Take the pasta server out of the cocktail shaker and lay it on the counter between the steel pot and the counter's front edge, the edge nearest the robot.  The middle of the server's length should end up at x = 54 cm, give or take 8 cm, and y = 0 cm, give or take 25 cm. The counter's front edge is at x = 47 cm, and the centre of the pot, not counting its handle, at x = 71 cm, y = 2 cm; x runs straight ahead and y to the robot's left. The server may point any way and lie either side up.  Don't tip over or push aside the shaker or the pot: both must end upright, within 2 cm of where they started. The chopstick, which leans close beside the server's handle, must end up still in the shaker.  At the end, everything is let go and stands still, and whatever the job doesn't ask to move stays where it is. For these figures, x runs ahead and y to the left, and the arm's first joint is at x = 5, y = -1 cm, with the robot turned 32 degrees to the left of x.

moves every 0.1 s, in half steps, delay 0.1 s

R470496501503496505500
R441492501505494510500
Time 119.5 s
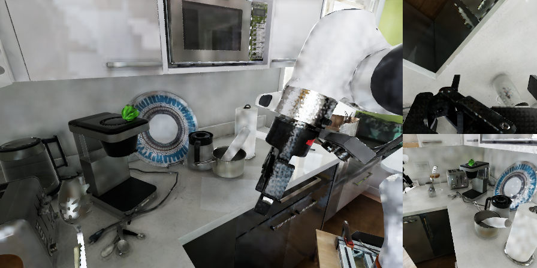C521 R526568331465593490470479407087e668515322

R436490502505492510500
R418490500506490513500
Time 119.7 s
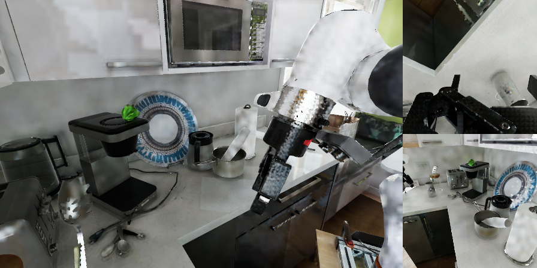C521 R522568332463592491471479407087e666514322

R405484500508486515500
R391482499509484518500
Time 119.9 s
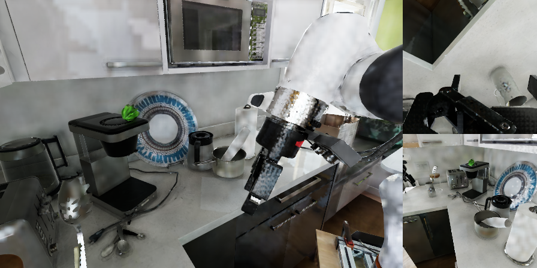C521 R518567332461591491473479406087e663512323

R412484498508486513500
R408486499508486513500
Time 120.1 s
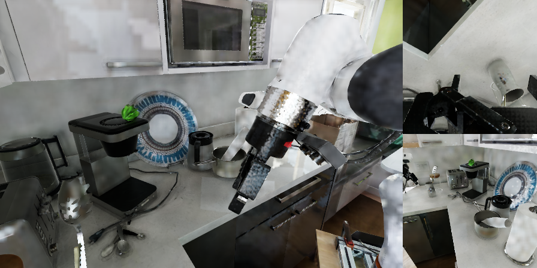C521 R512567332457590492477480405087e660510324

R401484499509484518500
R391482499512484521500
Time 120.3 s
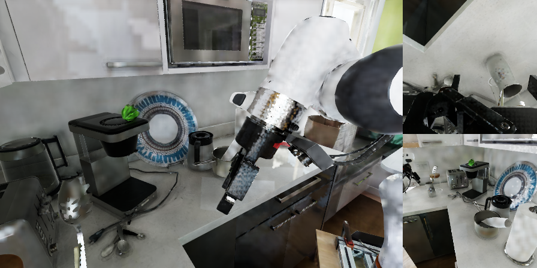C521 R507566332454589492480481404087e655508325

R412486498509486516500
R408488499509484518500
